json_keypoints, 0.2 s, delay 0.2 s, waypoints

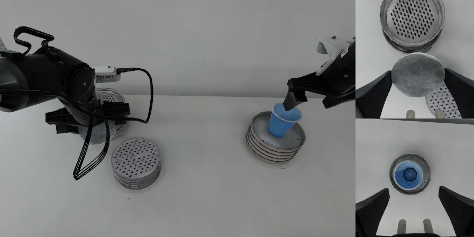R 380 -260 191, 31 3 -95, 9 -100 -1, 92. L 366 228 120, 38 11 -92, 24 -97 -1, 88. Camera 23 48 496, 70 -3 -71, -1 -100 3
{"right": {"points": [342.9, -264.3, 305.0, 375.1, -204.9, 191.2, 384.6, -316.0, 190.6]}, "left": {"points": [320.1, 214.7, 229.7, 378.9, 175.1, 118.9, 353.2, 279.9, 120.3]}}

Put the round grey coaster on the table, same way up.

{"right": {"points": [341.9, -264.2, 304.5, 374.1, -205.1, 190.6, 383.5, -316.3, 190.2]}, "left": {"points": [282.1, 208.7, 230.6, 328.8, 167.6, 117.1, 320.2, 264.1, 120.0]}}
